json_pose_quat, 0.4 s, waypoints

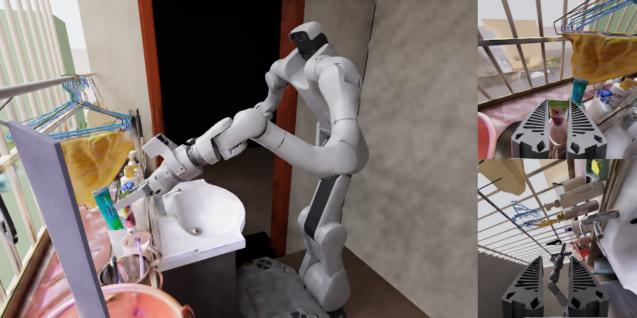R 457 -192 258, 62 76 16, -13 30 -94, 69. L 714 242 278, 77 -34 -54, -41 -91 0, 50. Base. Camera 631 924 620, -32 -88 -34, -94 34 0
{"right": {"position": [0.457, -0.192, 0.258], "rotation": [0.748, -0.571, 0.305, -0.148], "gripper": 0.069}, "left": {"position": [0.714, 0.242, 0.278], "rotation": [0.101, 0.859, -0.182, 0.468], "gripper": 0.050}, "base": [0.000, 0.000, 0.000]}

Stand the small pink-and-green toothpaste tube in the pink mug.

{"right": {"gripper": 0.070}, "left": {"position": [0.713, 0.240, 0.189], "rotation": [0.102, 0.856, -0.183, 0.472], "gripper": 0.030}}
